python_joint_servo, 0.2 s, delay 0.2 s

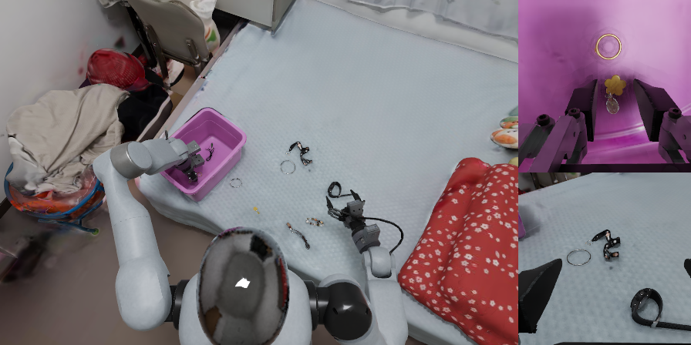R joints -105 60 53 117 31 -6 -21, 408 -334 222, 91 27 -31, 28 -96 0, 98. L joints -33 -70 130 -65 -100 20 21, 550 261 22, 7 -9 -99, -78 -62 0, 33. Camera -29 -13 1337, 42 -2 -91, 1 -100 2
right.servo_j([-1.838, 1.045, 0.926, 2.041, 0.536, -0.109, -0.367])
right.gripper.move(0.098)
left.servo_j([-0.583, -1.225, 2.267, -1.141, -1.741, 0.351, 0.373])
left.gripper.move(0.033)

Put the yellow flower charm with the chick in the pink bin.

left.servo_j([-0.682, -1.204, 2.266, -1.230, -1.756, 0.396, 0.365])
left.gripper.move(0.034)
